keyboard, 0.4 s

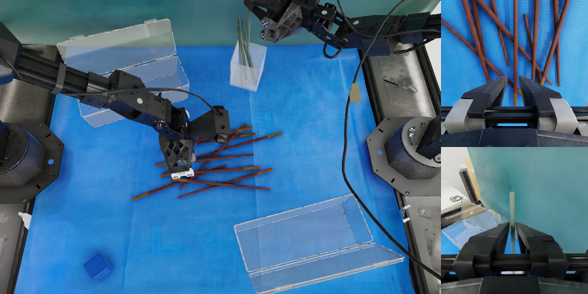R 72 534 586, -84 10 53, 54 11 84, 5. L -72 756 322, 16 99 2, 10 0 -99, 18. Camera 798, 1 91 42, 100 -1 0

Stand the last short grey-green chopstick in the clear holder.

R> d2 f58 s7 x5 L> a1 f1
